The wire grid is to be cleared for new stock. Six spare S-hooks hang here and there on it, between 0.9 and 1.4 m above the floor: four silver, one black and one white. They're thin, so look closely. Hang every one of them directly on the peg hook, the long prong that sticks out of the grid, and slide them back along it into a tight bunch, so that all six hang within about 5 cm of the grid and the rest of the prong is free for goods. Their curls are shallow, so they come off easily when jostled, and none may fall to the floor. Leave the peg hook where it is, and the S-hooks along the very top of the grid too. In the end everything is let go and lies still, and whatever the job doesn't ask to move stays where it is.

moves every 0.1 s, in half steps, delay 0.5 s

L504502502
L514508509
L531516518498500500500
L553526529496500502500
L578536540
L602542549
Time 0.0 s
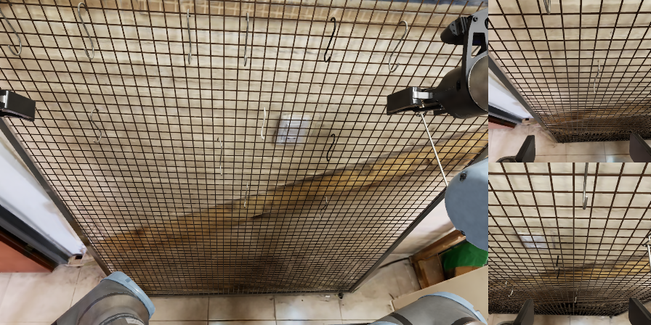C556 R583602349496585553600501506087 L407607340498588548600502501087

L626548554500498504500
L648550553
L666550550506498504500
L678546541510496502500
L683542531514496501500
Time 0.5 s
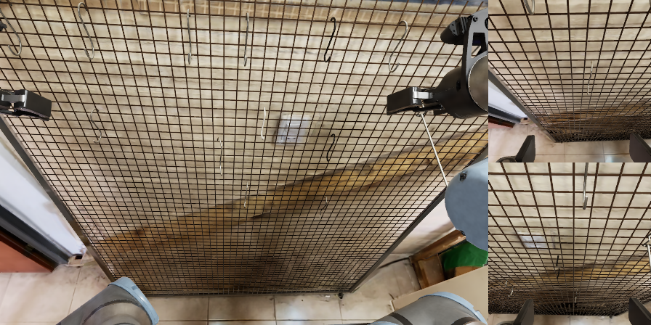C556 R583602349496585553600501506087 L414610344498588547600502501087

L677538519516496497500
L664532508516498497500
L640526501514498495500
L604518497510500496500
L568512497506500496500
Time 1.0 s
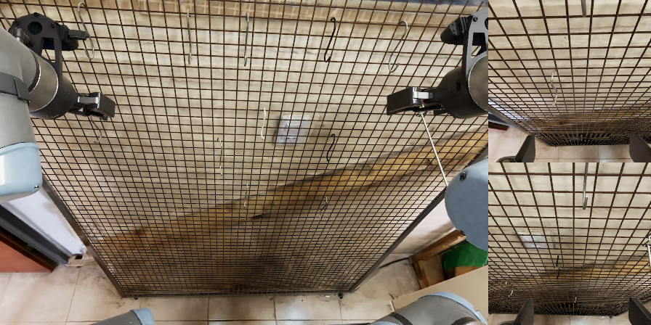C556 R583602349496585553600501506087 L440618352495587550600504503087

L540506498
L520504499
L510502498
L504502500
hold
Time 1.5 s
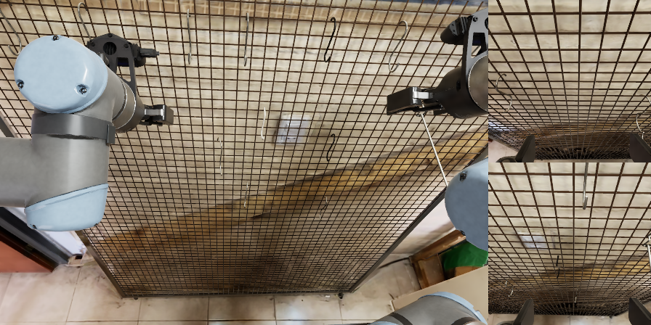C556 R583602349496585553600501506087 L459621353497583555600502504087

hold
hold
L512504509
L545514530502498502500
L597532559
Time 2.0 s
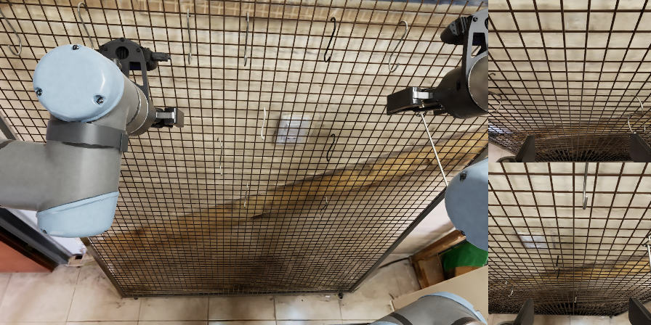C556 R583602349496585553600501506087 L461622353497583555600501504087

L664552584506496502500
L730580593510496502500
L699570574508498502500
L738590557512498501500
L755602532514500499500
L705582518512500499500
L702586502512500499500
L661570492510500498500
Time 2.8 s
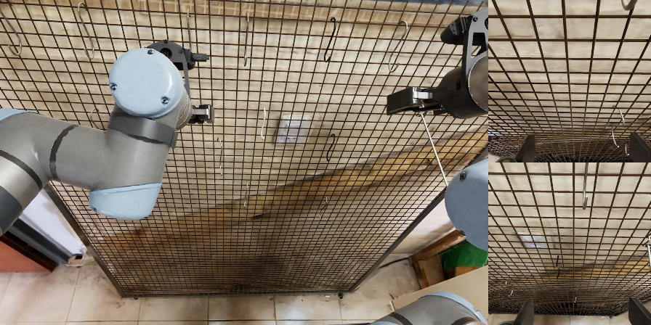C556 R583602349496585553600501506087 L485630364495582557600502505087

L615550491508500498500
L572532491
L540516496
L520506499
L510502500
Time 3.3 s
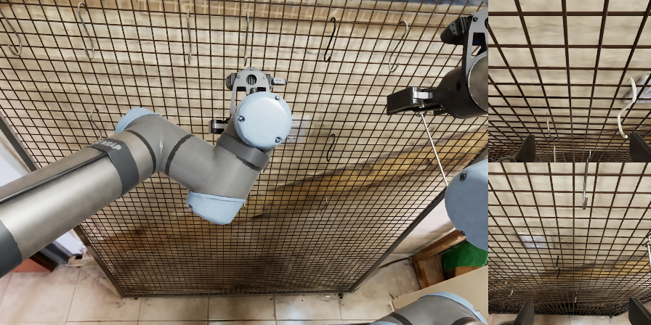C556 R583602349496585553600501506087 L513642367495579562600502505087

L504498500
hold
hold
hold
hold
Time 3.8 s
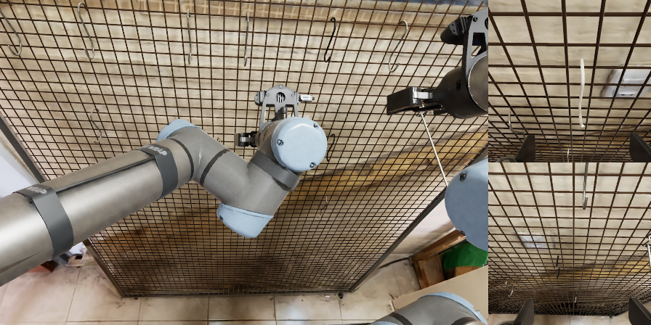C556 R583602349496585553600501506087 L522646366496577564600501506087

hold
L498510508500500500460
L497520514500500500460
L497528522502500500460
L499538526
L499538526500500500460
L499538528500500500467
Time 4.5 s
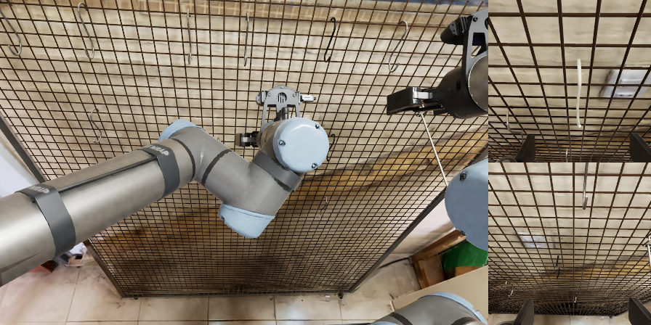C556 R583602349496585553600501506087 L523646366496577564600501505087

L497536526500500500479
L497534528500500500479
L497532526500500500492
L497532526
L497526520500500500474
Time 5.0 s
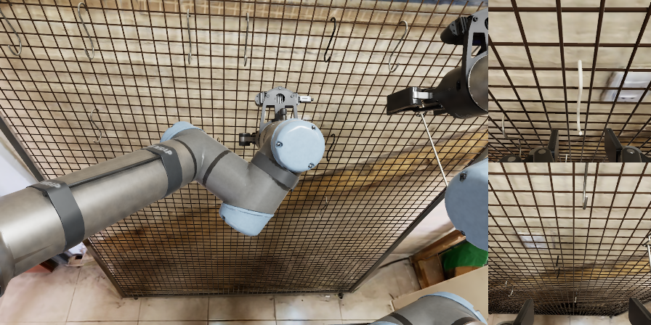C556 R583602349496585553600501506087 L523650369496576564600501505047

L497520514498500500474
L498514508498500500474
L500510504
L500506502500500500489
L500504502
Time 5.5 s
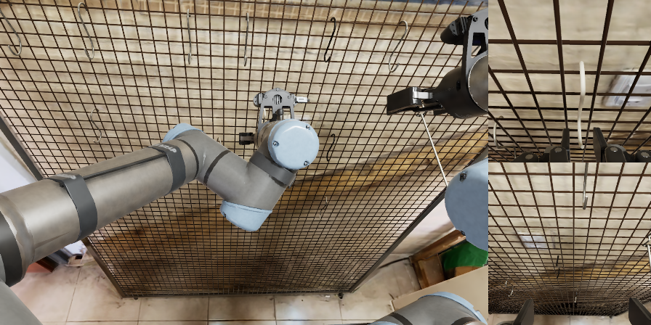C556 R583602349496585553600501506087 L522654373496576565600501505026

L500504502
L500504502
hold
hold
hold
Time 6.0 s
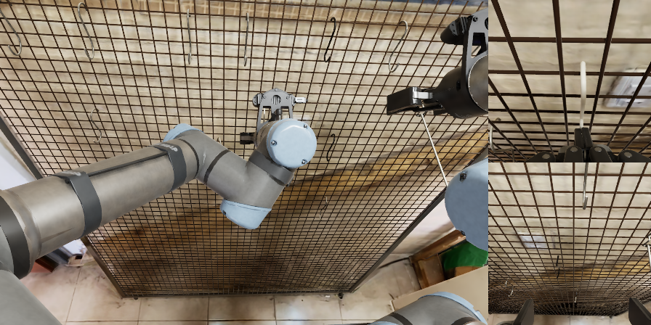C556 R583602349496585553600501506087 L522656374496576564600500505004

hold
L498494498
L498486496
L498478490
L499472484
L501466480
L503466478
L503464472
L504462466
L504460462
L504458458
L510458456508502498496
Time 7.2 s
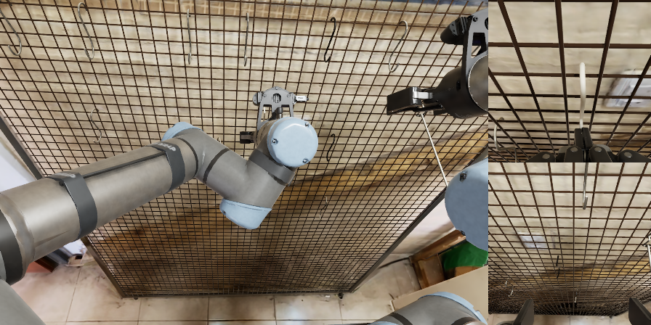C556 R583602349496585553600501506087 L522652372496577564600501505004

L516460457518504499496
L524456449530506497496
L533454444540508496496
L539448436548510496496
L543446432554512497496
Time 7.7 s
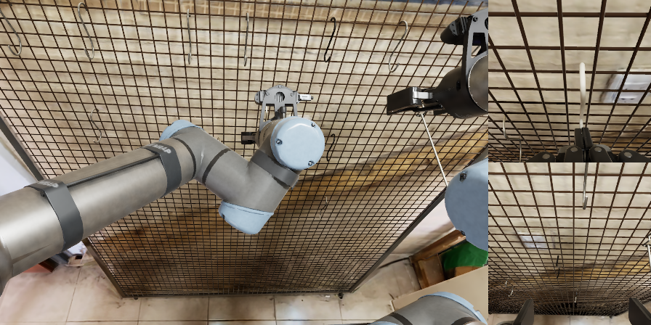C556 R583602349496585553600501506087 L523647367496576564600501505004

L545444430556514497496
L546444428556514497496
L546446426556514497496
L544446426556514495496
L533460442542510496496
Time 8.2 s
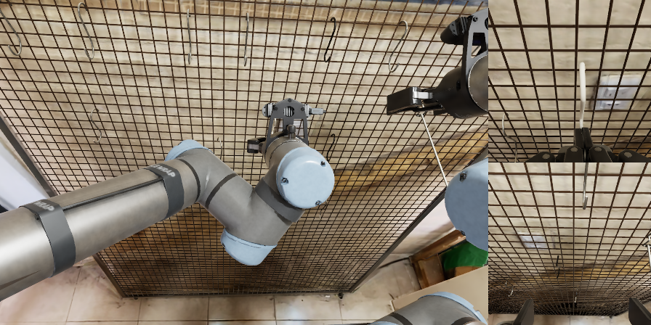C556 R583602349496585553600501506087 L527640360500563578600498501004

L520474459528506497496
L511486475516504499496
L505494486508502500496
L502498492
L500500496
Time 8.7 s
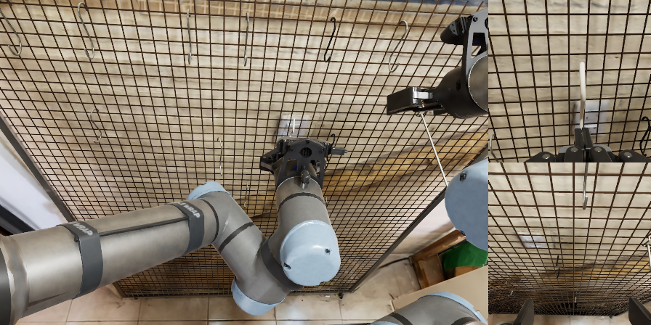C556 R583602349496585553600501506087 L535631350507538592600497493004

hold
hold
hold
hold
hold
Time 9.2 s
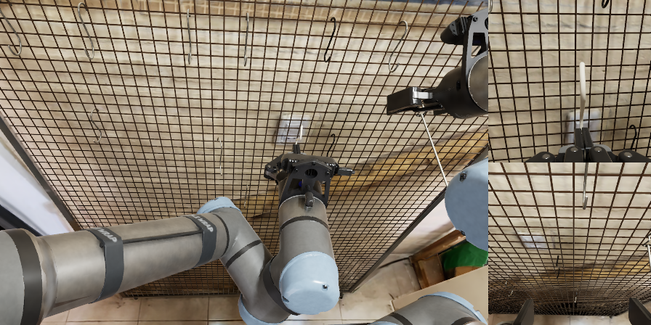C556 R583602349496585553600501506087 L536629347509531595600497491004

L514504505498502500496
L547514512496512500496
L599526523494526500496
L659540532494542500496
L711554536494558502496
L751566534494572502496
L703552526496558502496
L713556518498564502496
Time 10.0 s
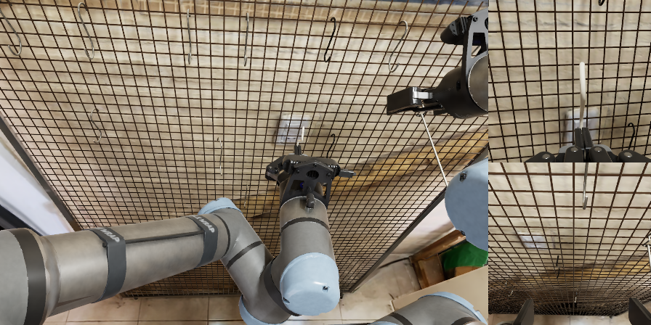C556 R583602349496585553600501506087 L539631347512532594599498488004

L716558508502568500496
L724562499504572500496
L715562492506572498496
L685556487508564498496
L639542487508550498496
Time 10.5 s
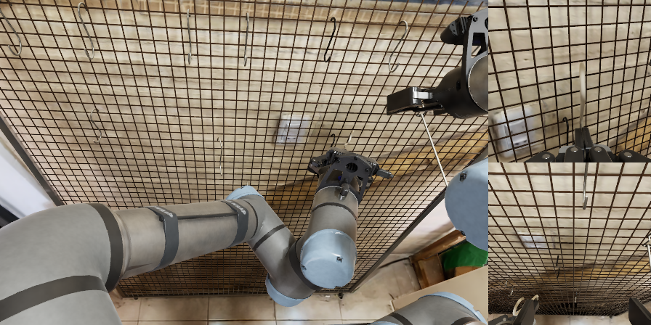C556 R583602349496585553600501506087 L570639352539535585591498459004

L589528490506534498496
L550514494504520498496
L526506497502510500496
L512502501
L506500502
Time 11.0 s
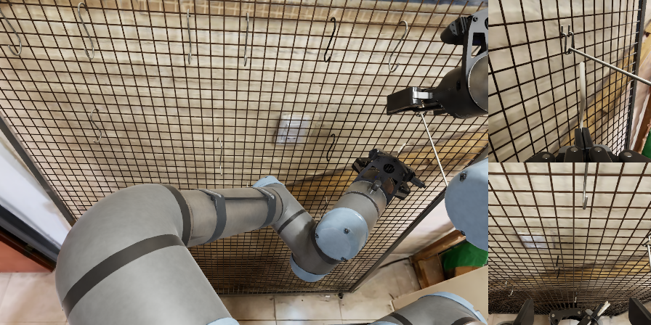C556 R583602349496585553600501506087 L601648351566534567572499430004

hold
hold
hold
hold
hold
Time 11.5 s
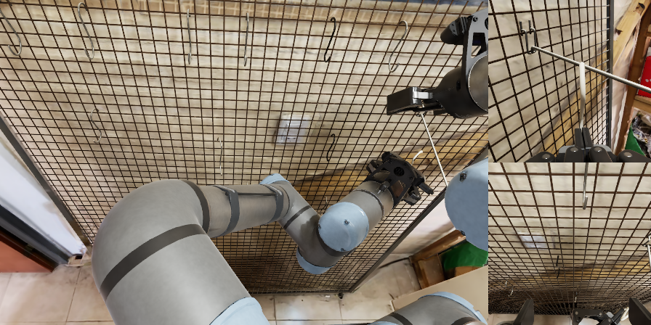C556 R583602349496585553600501506087 L607650350572533562565500424004

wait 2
L504498510
L509498520502500498496
L515498531
L520498537
L520496539504500498496
L522496541
L522496541
L522496543504500498496
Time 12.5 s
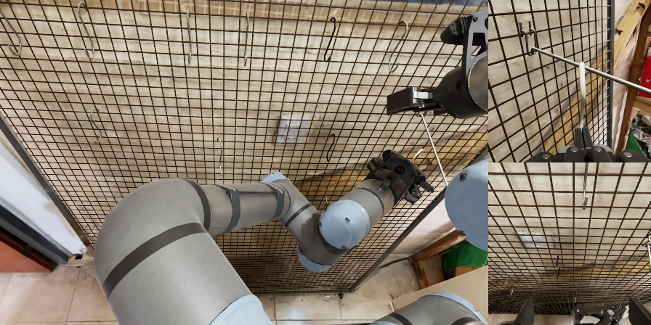C556 R583602349496585553600501506087 L608650352572532562565500424004

L522498543
L522498541
L522498541502498498496
L522498541
L522496543504498498496
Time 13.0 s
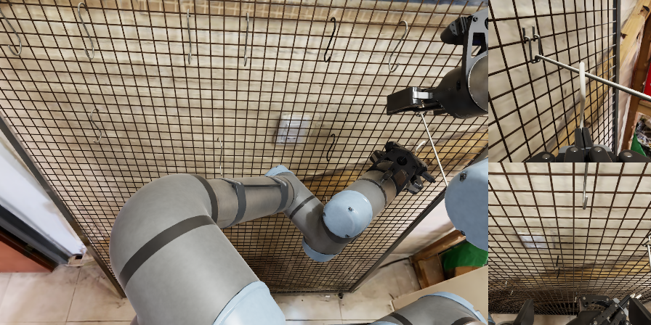C556 R583602349496585553600501506087 L612649359572531563566501424004

L522496543
L520496543
L522504537
L523510531
L523516525
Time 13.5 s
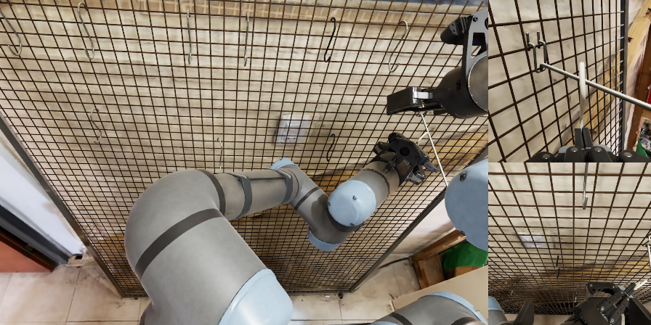C556 R583602349496585553600501506087 L614649364572529563566501425004

L523520523
L521522517
L517524515
L516524511
L512524509
